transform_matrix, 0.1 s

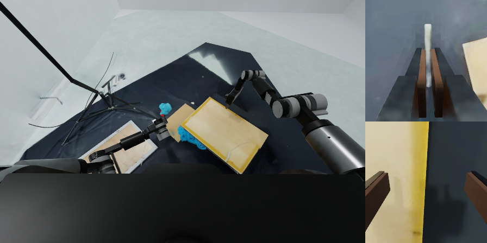R 760 -373 133, 0 0 -100, 77 -64 0, 58. L 606 208 29, 34 23 -91, 56 -83 0, 3. Base. Camera 136 1 929, 51 0 -86, 0 -100 0
right matrix: 0.640 0.768 -0.002 0.760 0.768 -0.640 0.005 -0.373 0.003 -0.004 -1.000 0.133; gripper: 0.058
left matrix: 0.757 0.558 0.341 0.606 0.510 -0.830 0.225 0.208 0.408 0.003 -0.913 0.029; gripper: 0.003
base: 0.000 0.000 0.000

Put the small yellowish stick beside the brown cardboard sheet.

right matrix: 0.640 0.768 -0.002 0.760 0.768 -0.640 0.005 -0.373 0.002 -0.005 -1.000 0.133
left matrix: 0.756 0.559 0.342 0.606 0.511 -0.829 0.225 0.208 0.410 0.005 -0.912 0.027; gripper: 0.000
